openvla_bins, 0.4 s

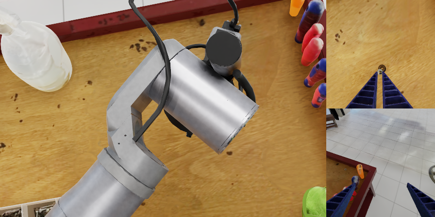R 329 -191 597, -33 -53 79, 87 -50 3, 103. L 82 0 730, 20 1 98, 93 32 -19, 12. Camera 733, -11 -27 -96

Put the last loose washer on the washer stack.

128 128 128 128 128 128 255 131 128 132 128 128 128 26
